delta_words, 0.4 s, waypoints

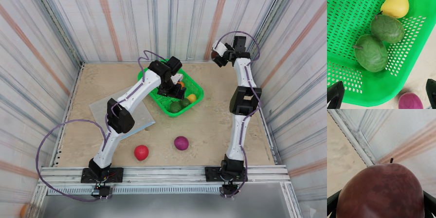R 320 791 822, -31 61 73, 57 -49 66, 75. L 56 792 523, 33 94 6, 87 -28 -41, 90. Camera 956, 0 87 49, 100 0 0

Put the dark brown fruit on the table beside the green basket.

R left 9 down 53 near 6 tipnear 6 ccw 3 tipleft 2 close 5 L down 5 tipnear 1 close 1
